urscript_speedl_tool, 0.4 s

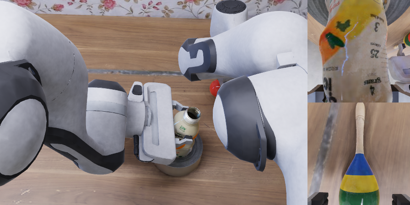R 200 809 657, 8 100 0, 14 -1 -99, 77. L 76 709 449, 96 27 5, -4 -4 100, 66. Camera 863, 0 81 59, 100 0 0

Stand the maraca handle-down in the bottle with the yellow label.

speedl(in_tool([0.000, 0.001, 0.037, 0.00, 0.00, 0.00]), a=5) # right
rq_move(0) # right
speedl(in_tool([0.043, -0.002, 0.012, 0.00, 0.00, 0.00]), a=5) # left
rq_move(57) # left
